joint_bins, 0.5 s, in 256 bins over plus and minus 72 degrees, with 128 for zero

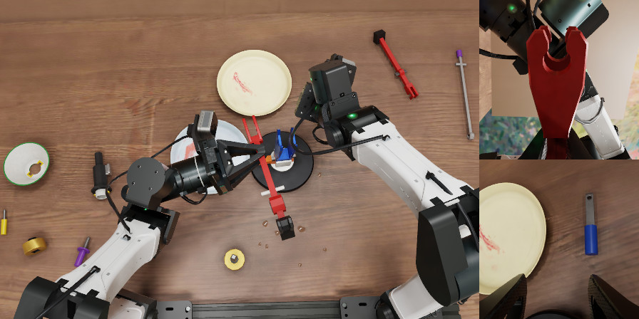R joints 20 101 66 -17 8 37, 440 -116 126, 63 8 -77, -22 -93 -28, 43. L joints -20 77 25 62 55 -103, 264 11 277, 26 -96 10, 7 12 99, 12. Camera 36 40 917, 32 1 -95, -2 -100 -1

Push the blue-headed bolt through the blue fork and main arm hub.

128 144 130 136 142 119 115 128 128 128 128 128 128 0
